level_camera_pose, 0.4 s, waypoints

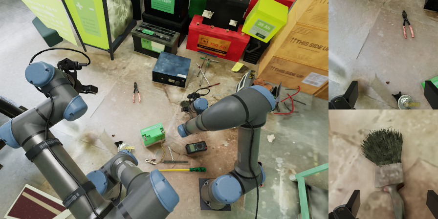R 223 1105 676, -5 91 42, 99 0 11, 88. L -350 662 493, 1 89 45, 100 -2 1, 88. Camera 1166, 2 85 52, 100 -3 0
R556776419495591542599500511088 L412666373501589545600498501088

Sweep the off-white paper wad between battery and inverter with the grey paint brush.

R554788427493590542599501514080
